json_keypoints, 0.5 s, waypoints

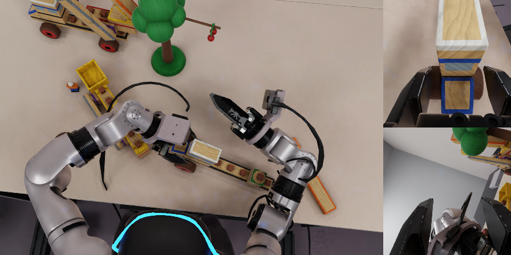R 336 -59 207, 50 81 30, 38 9 -92, 48. L 253 -10 94, -21 -71 -67, -96 28 0, 54. Camera 75 -31 917, 27 2 -96, 9 -100 0
{"right": {"points": [275.7, -155.9, 172.1, 323.2, -61.8, 238.8, 349.4, -55.3, 176.2]}, "left": {"points": [278.6, 75.2, 174.2, 217.9, -0.1, 94.2, 288.4, -20.8, 93.9]}}

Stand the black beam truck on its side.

{"right": {"points": [275.7, -155.6, 172.0, 323.1, -61.6, 239.0, 349.6, -55.0, 175.6]}, "left": {"points": [272.5, 53.4, 151.8, 211.2, -22.6, 73.1, 281.4, -43.1, 72.2]}}
